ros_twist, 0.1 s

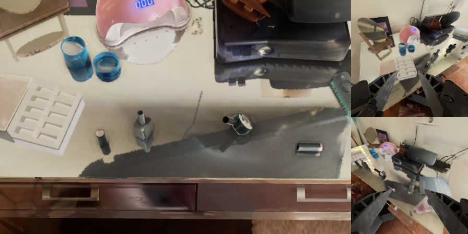R 361 -391 241, 68 36 -64, 50 -86 4, 73. L 359 350 189, 67 -35 -65, -47 -89 0, 46. Camera 0 4 870, 48 3 -88, 2 -100 -2

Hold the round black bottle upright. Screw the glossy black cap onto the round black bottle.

right_twist: {linear: {x: 0.023, y: 0.062, z: 0.001}, angular: {x: -0.24, y: 0.12, z: 0.44}}
right_gripper: {position: 0.072}
left_twist: {linear: {x: 0.023, y: -0.118, z: -0.071}, angular: {x: 0.12, y: 0.09, z: -0.27}}
left_gripper: {position: 0.046}
